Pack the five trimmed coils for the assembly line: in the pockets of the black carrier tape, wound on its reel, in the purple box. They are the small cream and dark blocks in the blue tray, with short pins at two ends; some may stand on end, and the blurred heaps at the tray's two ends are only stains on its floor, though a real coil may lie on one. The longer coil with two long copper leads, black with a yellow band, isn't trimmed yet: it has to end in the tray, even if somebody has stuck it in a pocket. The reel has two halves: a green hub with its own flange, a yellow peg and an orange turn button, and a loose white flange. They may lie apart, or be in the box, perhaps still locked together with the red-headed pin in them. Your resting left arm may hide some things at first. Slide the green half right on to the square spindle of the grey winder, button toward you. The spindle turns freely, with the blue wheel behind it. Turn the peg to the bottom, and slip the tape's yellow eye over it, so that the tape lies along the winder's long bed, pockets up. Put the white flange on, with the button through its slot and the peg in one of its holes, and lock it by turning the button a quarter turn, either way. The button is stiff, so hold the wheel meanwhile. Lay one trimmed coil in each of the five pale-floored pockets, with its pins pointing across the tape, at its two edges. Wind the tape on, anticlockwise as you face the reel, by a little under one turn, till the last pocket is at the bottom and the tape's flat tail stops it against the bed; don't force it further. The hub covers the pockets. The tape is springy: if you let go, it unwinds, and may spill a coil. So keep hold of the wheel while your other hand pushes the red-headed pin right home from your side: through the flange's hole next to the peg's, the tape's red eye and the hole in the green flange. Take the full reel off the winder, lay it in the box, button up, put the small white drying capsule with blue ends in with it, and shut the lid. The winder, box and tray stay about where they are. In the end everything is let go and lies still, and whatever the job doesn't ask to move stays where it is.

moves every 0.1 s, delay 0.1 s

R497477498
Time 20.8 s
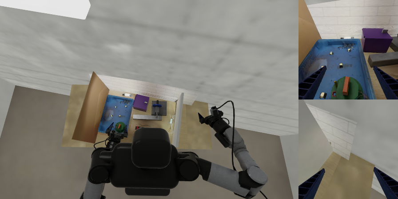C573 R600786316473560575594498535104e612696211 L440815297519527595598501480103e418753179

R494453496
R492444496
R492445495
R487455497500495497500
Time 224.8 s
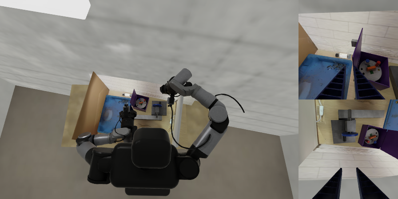C573 R526771342483599500402483504032e580692288 L460796330498545589600500502018e399765257

L502500505
L505500511
L506499515
L505499515
L509499509501505506494
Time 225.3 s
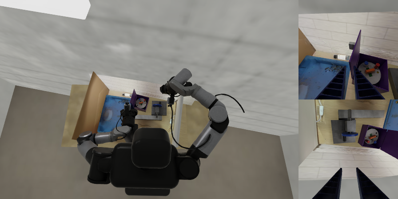C573 R526771342483599500402483504032e580692288 L462797334498546589600500502018e400765259

L513499502502510511494
L517501497503512512500e502501502
L516502496503513513500e502500501
L517505495502513513500
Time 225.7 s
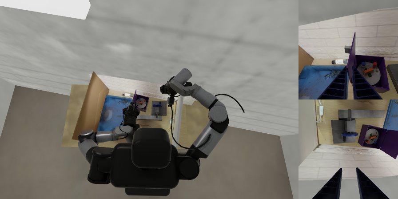C573 R526771342483599500402483504032e580692288 L468797334505542590598517486013e401764262

L516505496503513513500
L516506497504513513500
L515507497505512514500
L514508497505512514500
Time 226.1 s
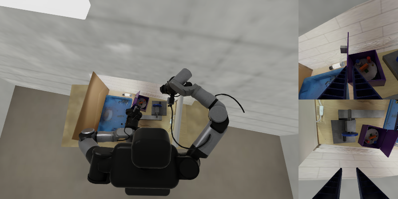C573 R526771342483599500402483504032e580692288 L474799332514539591588537471013e402763264

L515510496505513513500
L514511497505512513500
L512513497505512514500
L513513497506512514500
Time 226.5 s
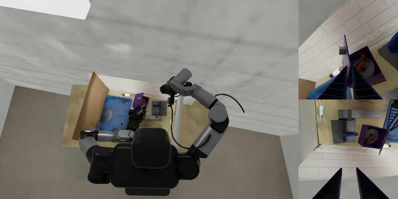C573 R526771342483599500402483504032e580692288 L481803330524536590573555459013e402763266

L511514497507512513500
L510515498507512513500
L508516498507512514500
L507517499508511513500
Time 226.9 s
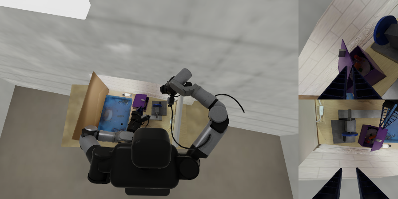C573 R526771342483599500402483504032e580692288 L485809329533532589553571455013e403762268

L506518499508511513500
L505516498507510512500
L504513498506509510500
L504508495504505506500
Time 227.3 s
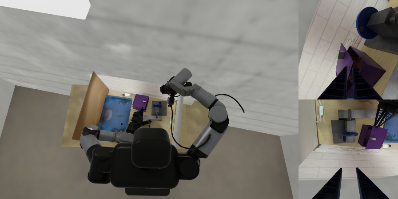C573 R526771342483599500402483504032e580692288 L487815328542528586534583456013e404762269

L503503492502502503500
L503500490
L503500490
L505497490
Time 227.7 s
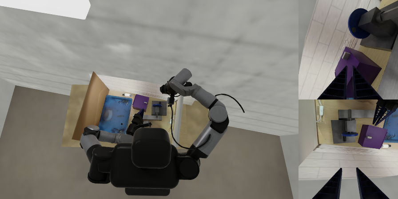C573 R526771342483599500402483504032e580692288 L488816324542528586531585457013e404762268

L506495490
L502480496
L498467501
L499460515501500499532
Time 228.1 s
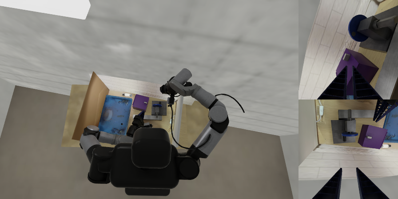C573 R526771342483599500402483504032e580692288 L488809322542529586531585457013e403761269

L504462523501500499532
L504475517501500499520
L503490506
hold
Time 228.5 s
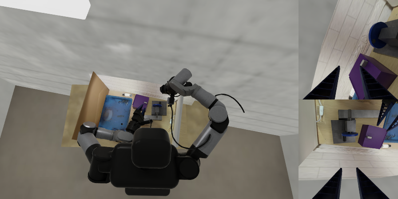C573 R526771342483599500402483504032e580692288 L489799328543528586532585457044e401757273

hold
hold
hold
hold
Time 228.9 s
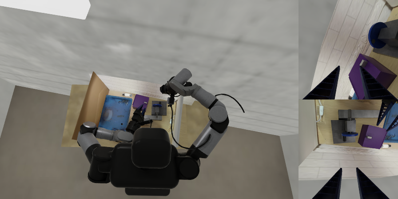C573 R526771342483599500402483504032e580692288 L489799328543528586532585457044e401756273

hold
hold
hold
hold
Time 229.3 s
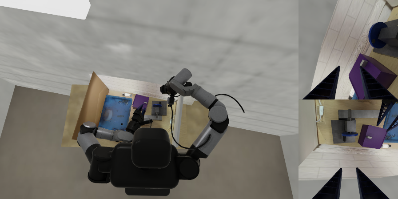C573 R526771342483599500402483504032e580692288 L489799328543528586532585457044e401756273

hold
hold
hold
hold
